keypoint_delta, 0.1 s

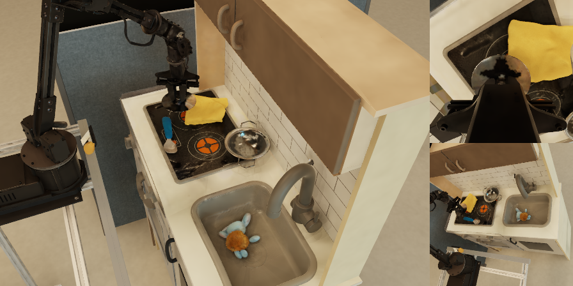R -88 634 797, 0 100 0, 99 0 -12, 15. Camera 775, 0 71 71, 100 0 0

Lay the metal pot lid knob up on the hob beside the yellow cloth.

R472499520516500498486500504
